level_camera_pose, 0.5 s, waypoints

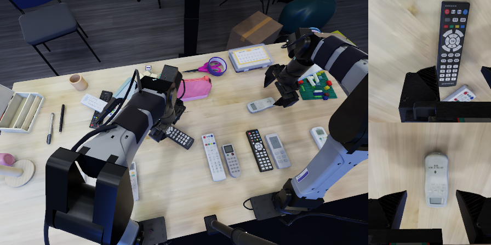R 359 584 393, 3 100 8, 30 7 -95, 82. L -52 582 250, 3 99 11, 55 -11 83, 79. Camera 661, 0 91 41, 100 0 0
R590646348503600508530507405082 L487645313503599511555489583079

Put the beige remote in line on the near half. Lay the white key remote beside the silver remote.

R586661346488599494531498405083 L487660313500600499555500583080
